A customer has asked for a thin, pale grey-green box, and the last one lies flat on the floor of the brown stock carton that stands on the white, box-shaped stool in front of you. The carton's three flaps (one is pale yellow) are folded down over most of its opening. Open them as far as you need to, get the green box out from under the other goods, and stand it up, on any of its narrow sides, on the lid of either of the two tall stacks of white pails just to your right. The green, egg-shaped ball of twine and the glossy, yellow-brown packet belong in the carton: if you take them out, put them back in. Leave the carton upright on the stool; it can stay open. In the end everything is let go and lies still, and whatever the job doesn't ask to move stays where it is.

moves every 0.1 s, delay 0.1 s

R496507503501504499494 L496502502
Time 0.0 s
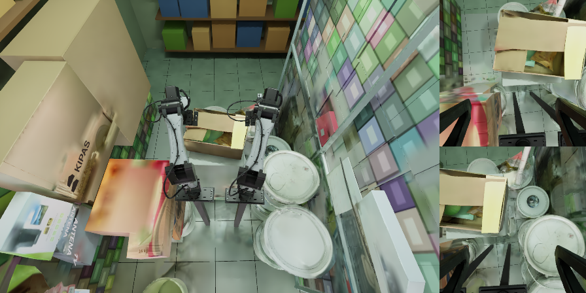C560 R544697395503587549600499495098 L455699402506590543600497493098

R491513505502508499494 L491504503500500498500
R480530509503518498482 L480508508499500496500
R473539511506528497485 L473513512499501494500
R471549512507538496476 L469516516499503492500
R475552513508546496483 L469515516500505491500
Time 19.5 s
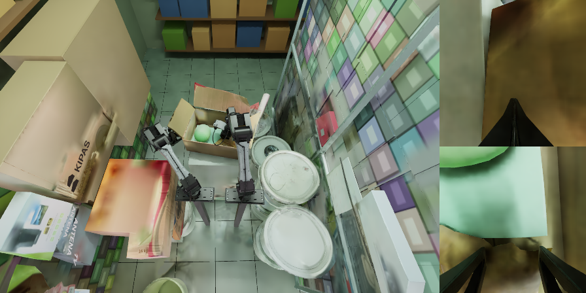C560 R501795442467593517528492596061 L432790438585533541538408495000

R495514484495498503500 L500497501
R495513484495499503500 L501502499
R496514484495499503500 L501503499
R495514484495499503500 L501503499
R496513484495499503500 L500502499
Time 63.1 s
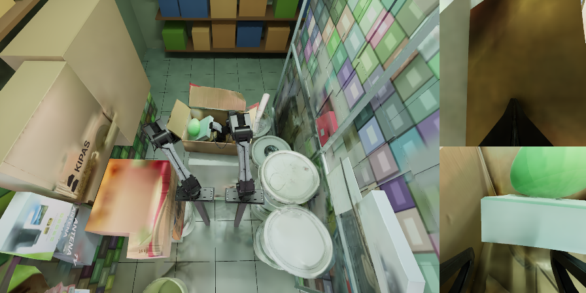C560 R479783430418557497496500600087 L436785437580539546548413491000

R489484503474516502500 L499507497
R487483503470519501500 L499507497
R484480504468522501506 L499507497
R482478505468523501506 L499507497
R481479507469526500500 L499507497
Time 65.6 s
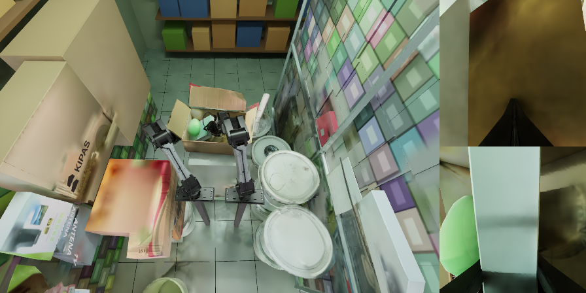C560 R471779441431563537565575494037 L436786438580538547548413489000

R500498501 L501504494495500501500
R500498501 L501504494495500501500
R500499502 L501504495496500502500
R500498502 L500504495496500502500
R500499502 L500504495496500502500
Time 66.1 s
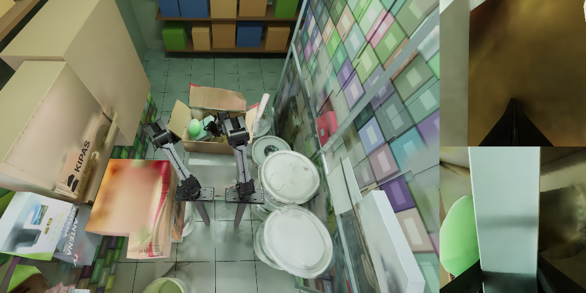C560 R471779441431563537565575494037 L436786438580538547548413490000

R500498503 L500504496497500502500
R500499503 L500504496497500502500
R500499503 L500504496497500502500
R500498502 L500503496498500502500
R499498502 L500502497
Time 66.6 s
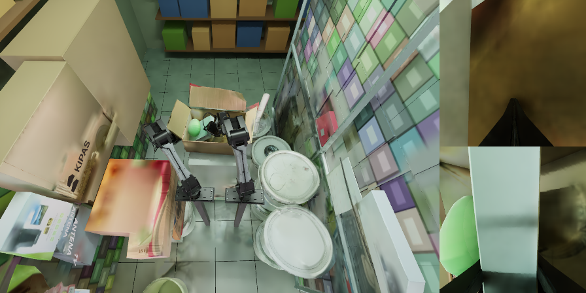C560 R471779441432563537565575493037 L436786437580539546548413492000

R499499502
R500499502
R500499502
R500494501500500496490 L497500501500499499500
R501489500499501492490 L495500502501498498500
R502481499499501485490 L488501506502494494500
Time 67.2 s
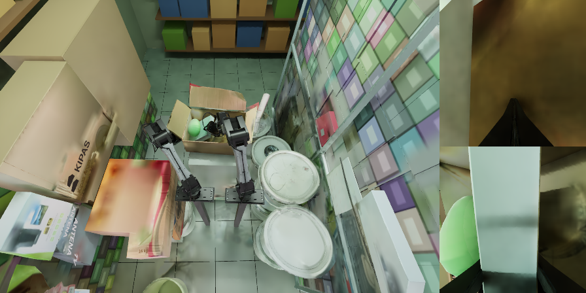C560 R471778440434565538567574492037 L436787437579540546548413493000

R504478499499502480490 L482502510503491490500
R505477502499501476490 L480503515505488487500
R506478506500500475490 L477500521506486486500
R507480509502499475490 L482494524505486486500
R508481510503498475490 L487492524502487486500
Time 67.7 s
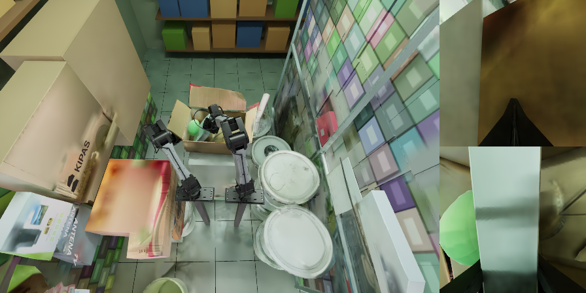C560 R471771437456584532585550485037 L434791442577535554545411492000

R507483510503498477490 L492493523499487484500
R504485512503498480490 L497494523497489484500
R502488512502497482490 L499495521494489482500
R503496509500497481490 L498499520493489482500
R505502507498497479490 L495502517492490483500
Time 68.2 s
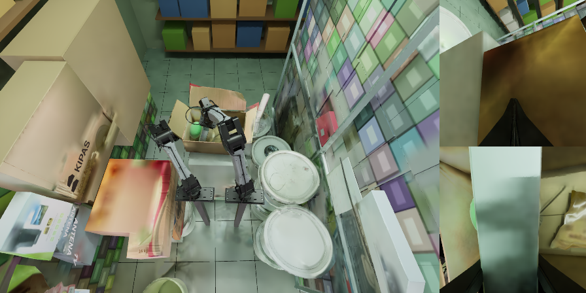C560 R473762438480593532596525487037 L434789453571524566541409490000

R507504505497497477490 L493505516492490485500
R506494504499498482490 L490503512494492489500
R506482505502498487490 L488501510496493492500
R506469503504498492490 L485498507499495496500
R505460502505499495490 L484497505501497498500
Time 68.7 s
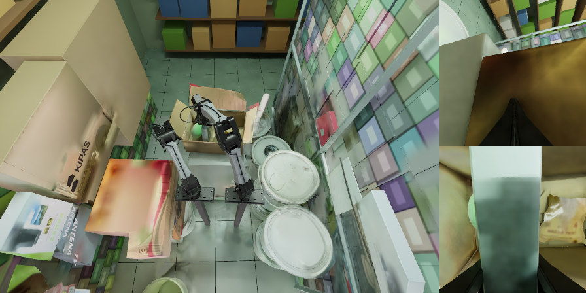C560 R474756437500596529599504488037 L437792458568521570529404500000

R504449499506499497490 L484496504503498499500
R502436500508498499490 L484496504504498500500
R501429501510498500490 L488495503504498501500
R502429501511499500490 L491494503505498501500
R507434495510500499490 L500494502504499501500
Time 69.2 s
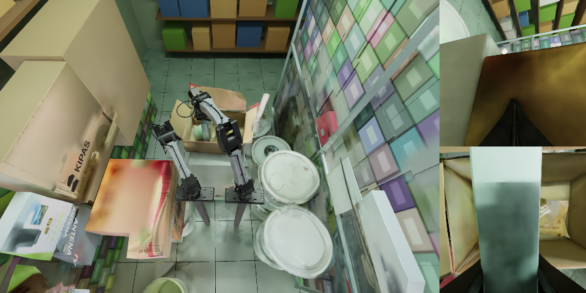C560 R475739434503594533599501490037 L437792459567520571527404502000

R511439490509501498490 L507497499
R517442481510503498490 L513499497
R522441476513505498490 L515497497
R530445467514507498490 L518497497
R538455460512509496490 L519496497500504498500
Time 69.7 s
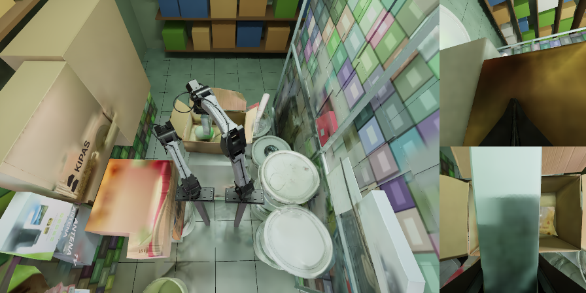C560 R478715427502589545599503489037 L438792459563520575530404501000

R544470456508512495490 L519494497501506498500
R547481455504515494490 L518492497502507498500
R551492451501517495490 L512491495502507498500
R553498450501519496490 L507490494502507498500
R556502448501520496490 L495489491503507498500
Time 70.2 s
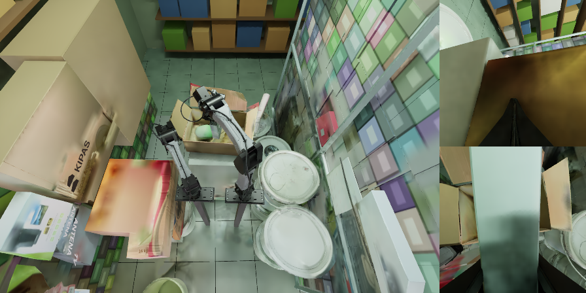C560 R494702406510585552597503476037 L439793459561522576529405504000

R557504448501521496490 L482487488503508499500
R558509454501521496490 L471481485506509501500
R559512460500521496490 L462470486511509505500
R562517467498520497490 L453457487516512511500
R566521472496520497490 L447448488521514517500
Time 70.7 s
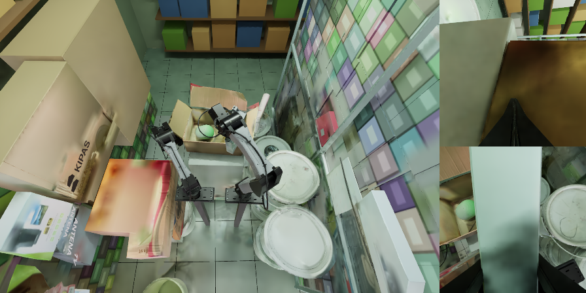C560 R516703383520584550589505455037 L436800449568528567518404522000

R567527477493517498490 L446441494530516524500
R564531482491513500490 L448444497536516527500
R562537488488508501490 L457455502535513526500
R560542491485504502490 L464471504532510523500
R559545494485501504490 L475486503523505516500
